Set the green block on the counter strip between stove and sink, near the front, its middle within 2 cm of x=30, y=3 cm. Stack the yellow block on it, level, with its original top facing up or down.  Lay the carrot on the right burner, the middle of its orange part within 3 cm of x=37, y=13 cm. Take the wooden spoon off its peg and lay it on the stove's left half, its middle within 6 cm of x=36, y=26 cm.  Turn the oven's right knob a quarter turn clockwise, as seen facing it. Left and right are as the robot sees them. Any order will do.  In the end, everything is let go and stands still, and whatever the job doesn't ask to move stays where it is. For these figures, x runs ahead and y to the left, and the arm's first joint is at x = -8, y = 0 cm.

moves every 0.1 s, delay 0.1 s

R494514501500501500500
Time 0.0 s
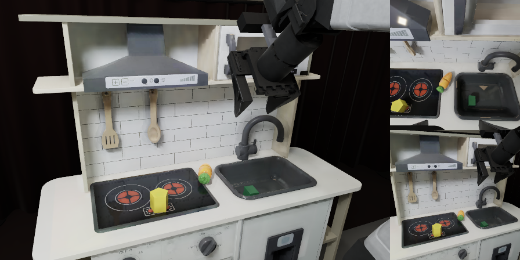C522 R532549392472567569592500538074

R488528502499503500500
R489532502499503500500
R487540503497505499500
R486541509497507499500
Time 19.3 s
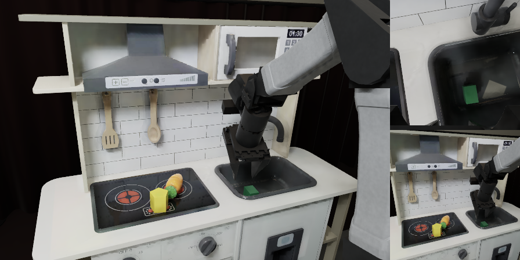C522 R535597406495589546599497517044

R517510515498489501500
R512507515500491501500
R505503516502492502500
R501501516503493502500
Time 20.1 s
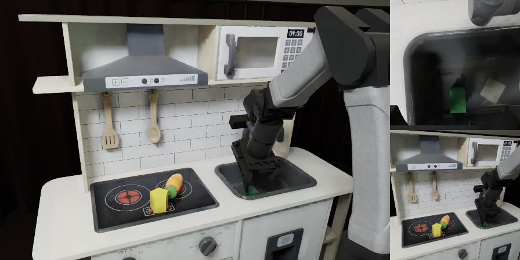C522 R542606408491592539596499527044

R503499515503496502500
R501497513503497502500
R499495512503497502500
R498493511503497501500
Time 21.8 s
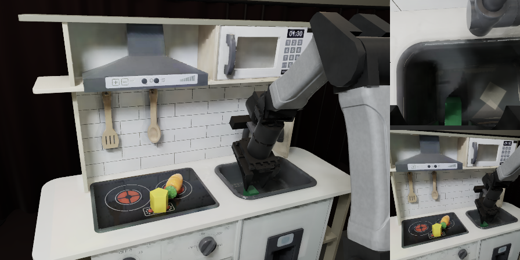C522 R543609413488591540595499530044

R498510507
R498506508
R498506508
R498505507502499501500
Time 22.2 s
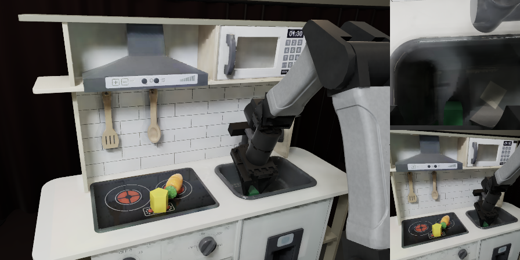C522 R543613414488591539595499531044

R498505506
R498506506
R499504505
R499502504
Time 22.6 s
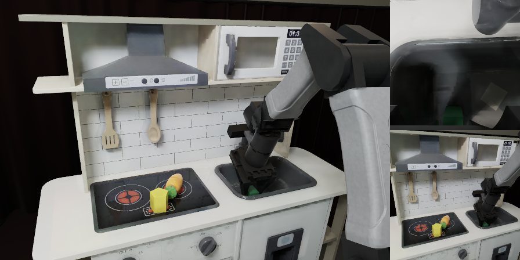C522 R542615415487591539595500532044

R500500502
R500499502
hold
R500499501501500500466
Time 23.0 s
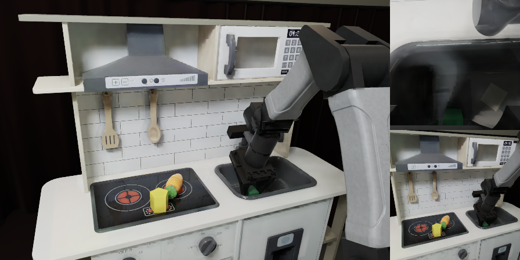C522 R542616416487591540595500532044

R500499501501500500466
R500500500500500500479
R500500499500500499489
R500500499500500499489
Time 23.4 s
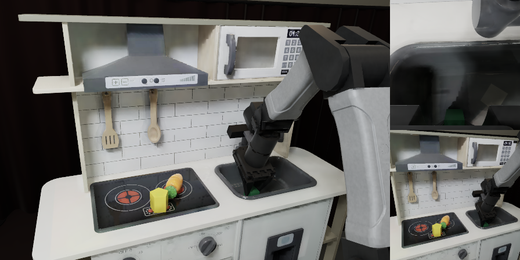C522 R542616416487591540595500532022

R500500499500500500489
R501488498
R501476497
R502462494
R503449494
R503439493
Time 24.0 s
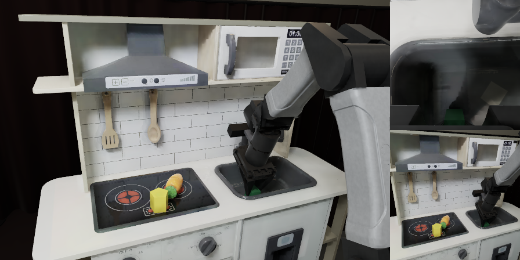C522 R543613415487591538595500532022

R504438491
R504457489
R504477488
R503492488496500499490
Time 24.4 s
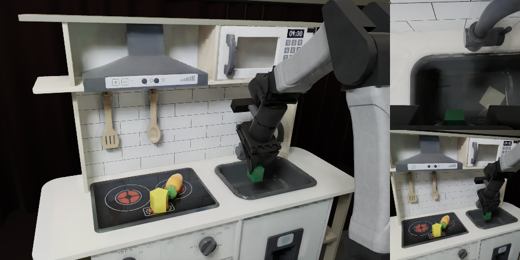C522 R543597415486589543595499532022

R502496489496500499490
R502495492
R501494495
R501494497
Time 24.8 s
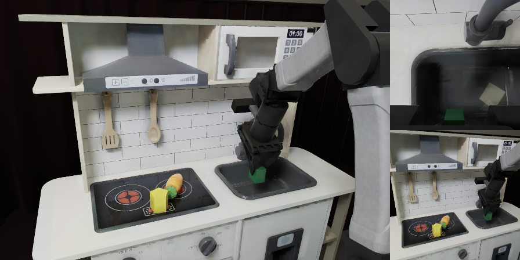C522 R544597413487591540595500532022

R500493500
R500493501
R499493503
R499495503
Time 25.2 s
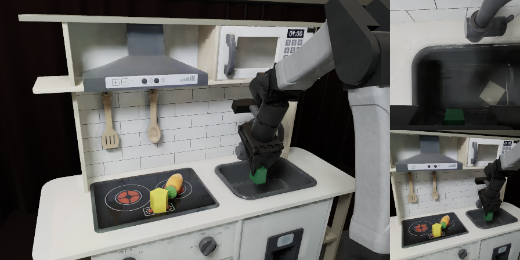C522 R544596412487591539595500532022

R500498502
hold
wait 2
R492499487
R484497475
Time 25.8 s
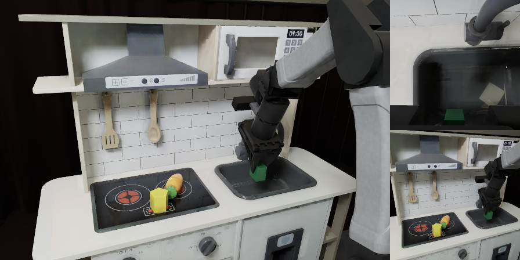C522 R544595412487591540595500532022

R484498472
R480502467
R481508465
R487511469498503500490
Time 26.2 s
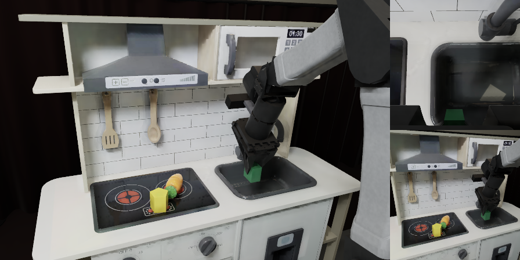C522 R538592404485590541594500535022

R480511480498504500490
R475509493500504501490
R474509496500504500490
R476513499499504500490
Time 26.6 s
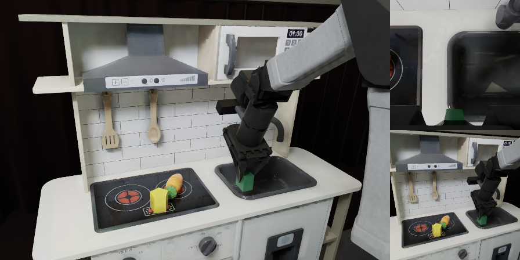C522 R531593398485591540594500535022

R482516503499505500490
R486517507499505500490
R488517507499504500490
R488514507499503500490
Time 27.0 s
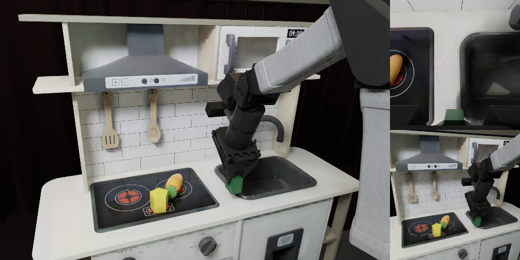C522 R526595397485591540594500534022

R489513506
R492514505
R495517504
R497519503
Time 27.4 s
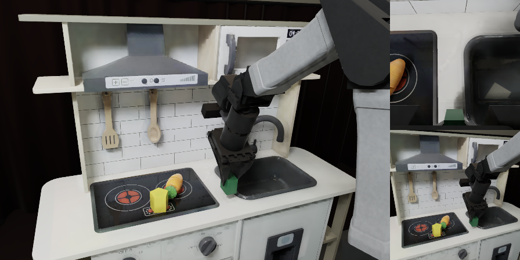C522 R523596398485590540594501534022

R498519502
R499517500499502499490
R499516499498502499490
R500516497498502498490
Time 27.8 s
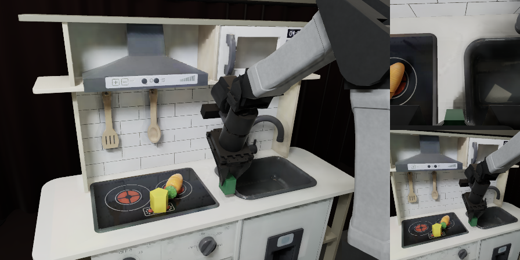C522 R523597400484590541594501533022

R500517496497502498490
R500517496497502498490
R501515495497502499490
R502511495497501499490
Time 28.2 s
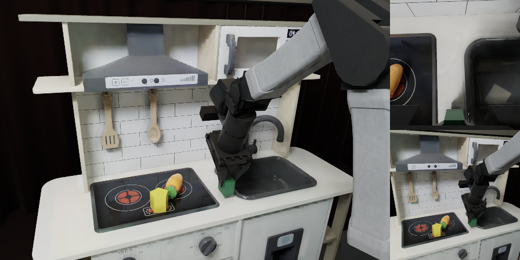C522 R522599400486590541595500533022

R501504498
hold
hold
hold
R500500501500500500533
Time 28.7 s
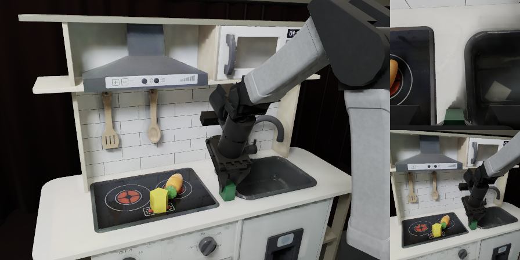C522 R523601399486591539595500532022

R500500501500500500533
R499500501500500500526
R499498501
R499497501
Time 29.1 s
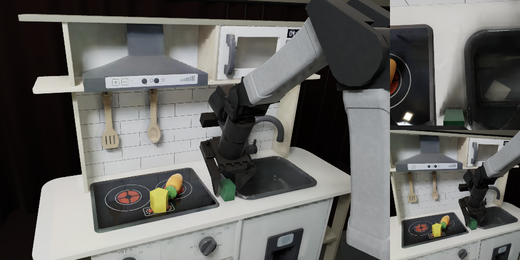C522 R523602398487591539595500532055

R499497502
R499497502
R499497501
R501481494
R504466487
R501454480502504501500
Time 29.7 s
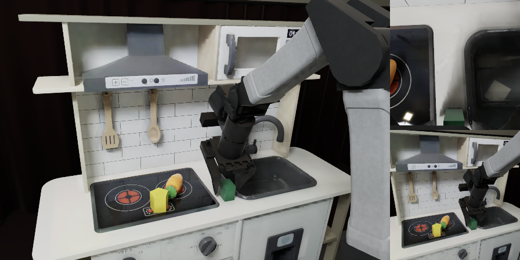C522 R523601398487592538595500532055

R497448477505507501500
R484460476505511501500
R475476475504513500500
R477491478501513499500
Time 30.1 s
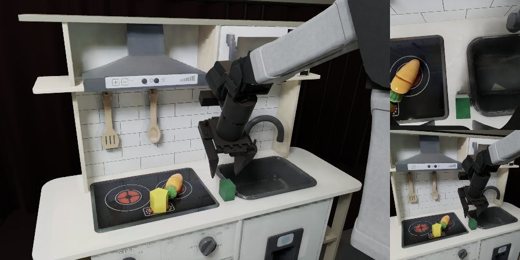C522 R519587393487588545596500527055

R476497480501514499500
R475497484502516500500
R475498488503515500500
R470502486503515500505
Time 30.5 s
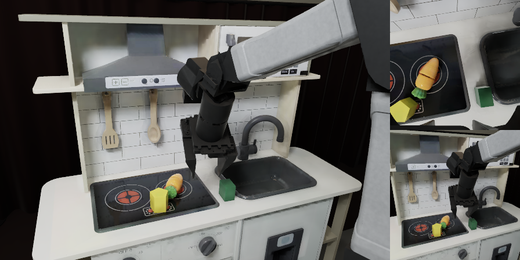C522 R508585387491587549598501518055

R471504485502516499505
R470505485502516498500
R471504486503515498500
R477504488503515498500
